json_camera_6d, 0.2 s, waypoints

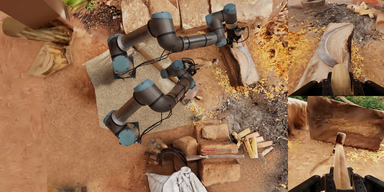R 414 -226 2010, 87 -21 45, 33 92 -21, 33. L 642 -366 1840, 33 60 73, -85 53 -5, 38. Camera 2050, 0 1 -100
{"right": {"position": [0.414, -0.226, 2.010], "rotation": [0.369, -0.333, -0.868, 0.330, 0.920, -0.213], "gripper": 0.033}, "left": {"position": [0.642, -0.366, 1.840], "rotation": [0.414, 0.599, -0.685, -0.847, 0.529, -0.049], "gripper": 0.038}}

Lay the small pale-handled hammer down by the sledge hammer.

{"right": {"position": [0.413, -0.225, 1.959], "rotation": [0.372, -0.334, -0.866, 0.333, 0.919, -0.212], "gripper": 0.063}, "left": {"position": [0.625, -0.387, 1.802], "rotation": [0.412, 0.593, -0.692, -0.847, 0.529, -0.051], "gripper": 0.062}}
